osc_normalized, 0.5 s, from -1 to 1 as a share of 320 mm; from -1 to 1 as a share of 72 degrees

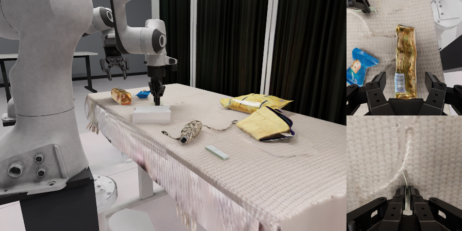R 430 170 23, 0 0 -100, 1 -100 0, 7. L 315 372 109, 1 -42 -91, -100 0 -1, 60. Camera 6 -824 287, 43 85 -29, 89 -45 0

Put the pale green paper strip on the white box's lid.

[0.000, -0.003, 0.065, 0.000, 0.000, 0.000, 1.00, 0.000, 0.000, -0.001, 0.000, 0.000, 0.000, -0.41]
